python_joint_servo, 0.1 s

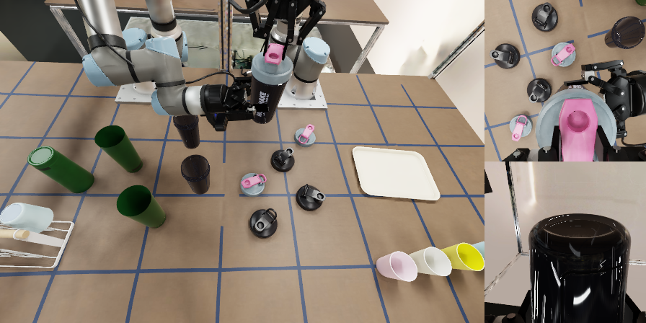R joints 105 -83 120 -73 28 32, 420 114 350, 16 95 26, -99 17 0, 73. L joints -108 -92 -69 -110 90 -3, 426 105 471, 1 0 -100, -25 -97 0, 33. Camera 819 15 709, -50 7 -86, 2 100 6
right.servo_j([1.825, -1.447, 2.103, -1.268, 0.488, 0.554])
right.gripper.move(0.073)
left.servo_j([-1.878, -1.606, -1.197, -1.912, 1.579, -0.048])
left.gripper.move(0.033)

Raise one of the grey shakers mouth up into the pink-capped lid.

right.gripper.move(0.033)
left.servo_j([-1.878, -1.606, -1.197, -1.912, 1.579, -0.045])
left.gripper.move(0.072)
